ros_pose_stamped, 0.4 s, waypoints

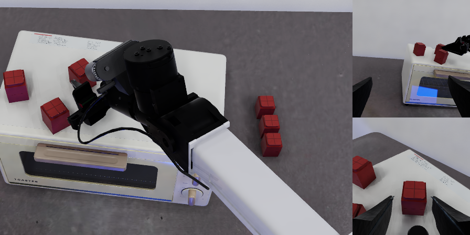R 520 40 247, 67 59 -46, 66 -75 -1, 48. L 244 265 273, 97 -23 -4, -22 -95 20, 93. Camera -2 -6 921, 55 -10 -83, -5 -99 9
right_pose: {position: {x: 0.5197, y: 0.0404, z: 0.2466}, orientation: {x: -0.799, y: -0.298, z: -0.487, w: 0.186}}
right_gripper: {position: 0.0480}
left_pose: {position: {x: 0.2437, y: 0.2647, z: 0.2728}, orientation: {x: 0.722, y: -0.012, z: 0.675, w: 0.151}}
left_gripper: {position: 0.0932}

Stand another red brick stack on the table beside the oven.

right_pose: {position: {x: 0.5336, y: 0.0508, z: 0.2194}, orientation: {x: -0.796, y: -0.298, z: -0.493, w: 0.188}}
right_gripper: {position: 0.0052}
left_pose: {position: {x: 0.2437, y: 0.2647, z: 0.2730}, orientation: {x: 0.722, y: -0.012, z: 0.676, w: 0.151}}
